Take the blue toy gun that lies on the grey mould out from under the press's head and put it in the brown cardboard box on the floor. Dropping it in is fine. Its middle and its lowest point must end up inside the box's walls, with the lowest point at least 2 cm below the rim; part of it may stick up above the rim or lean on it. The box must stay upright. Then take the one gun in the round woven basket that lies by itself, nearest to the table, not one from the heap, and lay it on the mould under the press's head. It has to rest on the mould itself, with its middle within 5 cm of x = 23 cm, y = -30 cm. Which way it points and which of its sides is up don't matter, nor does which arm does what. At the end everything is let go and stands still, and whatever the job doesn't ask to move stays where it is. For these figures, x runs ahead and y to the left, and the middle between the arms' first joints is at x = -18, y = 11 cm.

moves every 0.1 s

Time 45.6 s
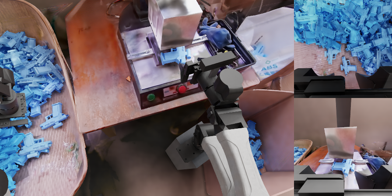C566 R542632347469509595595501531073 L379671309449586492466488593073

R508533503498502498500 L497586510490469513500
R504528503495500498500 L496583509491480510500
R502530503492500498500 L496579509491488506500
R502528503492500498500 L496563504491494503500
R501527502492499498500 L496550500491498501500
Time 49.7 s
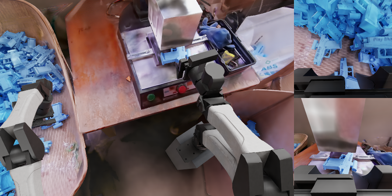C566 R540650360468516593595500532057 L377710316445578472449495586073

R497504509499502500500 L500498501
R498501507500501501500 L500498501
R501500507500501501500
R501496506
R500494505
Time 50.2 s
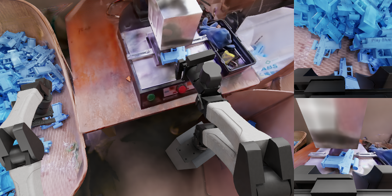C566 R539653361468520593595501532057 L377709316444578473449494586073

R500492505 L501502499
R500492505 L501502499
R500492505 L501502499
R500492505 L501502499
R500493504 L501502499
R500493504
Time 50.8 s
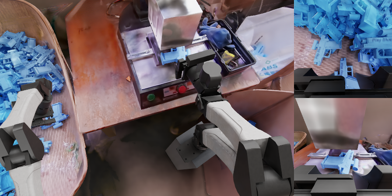C566 R539653361469519593595501532057 L377709316444578472449494586073

R500494503
R500495502
R500496502
R500496502
R500496502
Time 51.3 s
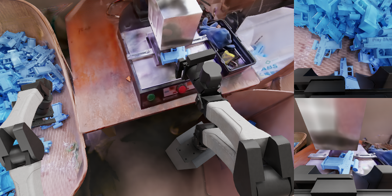C566 R539652362468518593595501532057 L377709316444578472449494586073

R500497501
hold
hold
hold
R500500500500500500460
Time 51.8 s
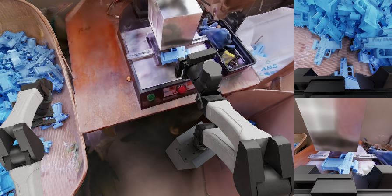C566 R539651362468518593595501532051 L377709316444578472449494586073

R500500500500500500460
R500500500500500500460
R500500500500500500467
R500500500500500500467
R500500500500500500467
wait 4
R500504495497499500490
R501509489493499499490
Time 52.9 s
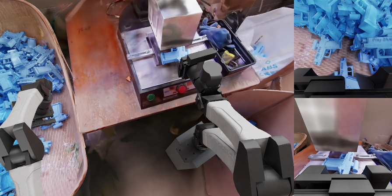C566 R539651362469518593595501532035 L377709316444578472449494586073

R503510481491499499490
R504511473489499499490
R513511468489502499490 L492494500501500500500
R522512466489506500490 L484487500502500500500
R543513469489517499490 L482488503504500500500
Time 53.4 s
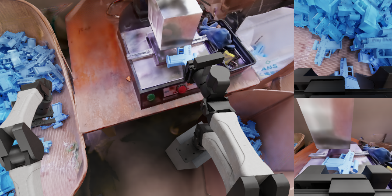C566 R544649355473520594596502527035 L377709316445578472449495586073

R559516473488526499490 L481491507506501501500
R571518473487533500490 L476500506507501502500
R579517473488538501490 L473509504507502502500
R579518468487539502490 L471516497506502502500
R577519464486539503490 L469519492505501502500
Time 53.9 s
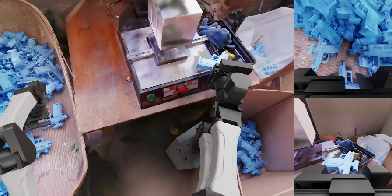C566 R577649346521527594597502478034 L371710313444579475449491586073

R572516458487539503490 L473526489502501501500
R569512454488538503490 L479531490500500500500
R565513448488538505490 L485528496
R563515444488538507490 L490530497499501500500
R555518439489538511490 L500532498
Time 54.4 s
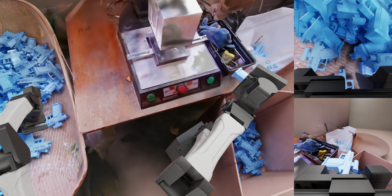C566 R604651330562536570575501433034 L366714311444579477449489585073

R549520437491538514490 L508533498498501499500
R541525434491537517490 L508533497497501499500
R535528431492537518490 L505530496
R524531434492533519490 L504530495497500499500
R516532438493530519490 L503529493497500499500
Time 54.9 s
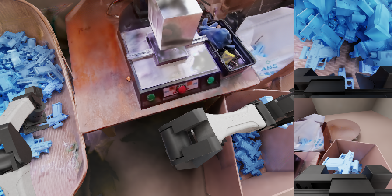C566 R625661301578558523527502404034 L367715312443579478449488585073

R510523457495518514490 L502529493497500499500
R508514472497509508490 L502529492497500499500
R503506488498503504490 L502527491496500499500
R501502496 L502521492496500499500
L501510495
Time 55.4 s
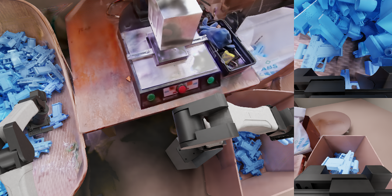C566 R628666291574566510511502401034 L368723309444579475449492586073

hold
L498494504
R499501501499497501490 L498494504
L498494504
R498501501 L498494504
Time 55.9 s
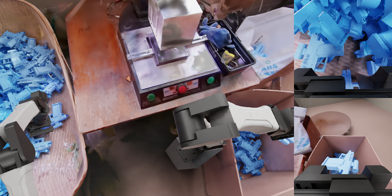C566 R629665292574566510513501401034 L368724309445579474449492586073

R498501500 L498494504
R498501500 L498495503
R498501500 L499496501
R498501500 L500497499
R498502500 L500498499
